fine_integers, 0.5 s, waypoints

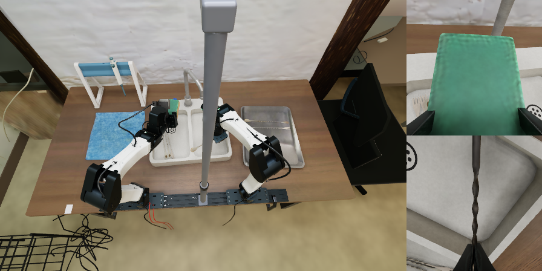R 263 -100 148, 11 6 -99, -86 -49 -12, 4. L 372 106 212, 85 -22 -48, -16 -97 16, 57. Camera -183 -19 999, 48 -3 -88, -5 -100 1
26282,-10023,14834,-26191,15311,-929,431,37244,10550,21203,25270,-910,14580,5660

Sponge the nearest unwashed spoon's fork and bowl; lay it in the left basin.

29986,4218,14181,-28713,3229,-789,0,37106,22446,20393,26027,713,14710,1622
